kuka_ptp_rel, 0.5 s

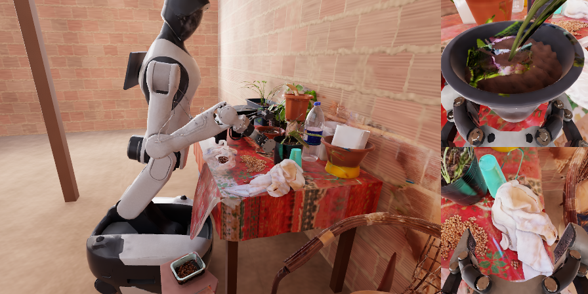R joints -89 -74 91 -127 -75 2 64, 454 -254 182, 80 9 -59, 13 -99 3, 120. L joints 129 -67 -99 -92 88 -28 44, 244 299 63, 87 -48 -10, -48 -87 0, 100. Camera 224 -1278 549, 1 94 -34, 100 -1 0

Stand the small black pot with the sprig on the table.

L: PTP_REL {A1 3.81, A2 1.14, A3 -1.58, A4 0.66, A5 0.44, A6 -0.14, A7 4.59}
L: GRIP(120.2)
